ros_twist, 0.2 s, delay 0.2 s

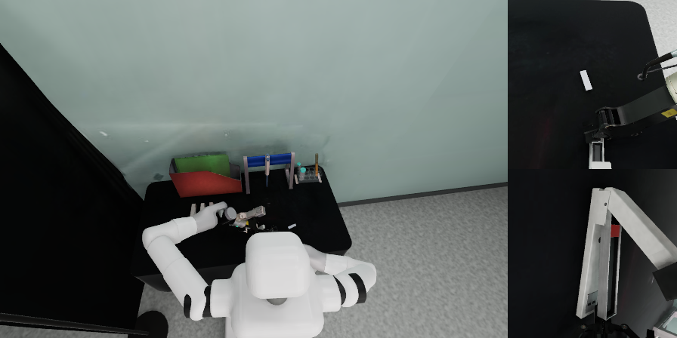R 392 -68 20, 71 17 -68, 66 16 73, 0. L 382 3 82, 4 -67 -74, -100 -5 -1, 20. Camera -119 52 1247, 62 -3 -79, -7 -100 -2

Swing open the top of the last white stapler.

right_twist: {linear: {x: 0.000, y: 0.000, z: 0.000}, angular: {x: 0.00, y: 0.00, z: 0.00}}
right_gripper: {position: 0.000}
left_twist: {linear: {x: -0.003, y: 0.046, z: 0.014}, angular: {x: -0.70, y: -0.05, z: 0.00}}
left_gripper: {position: 0.000}
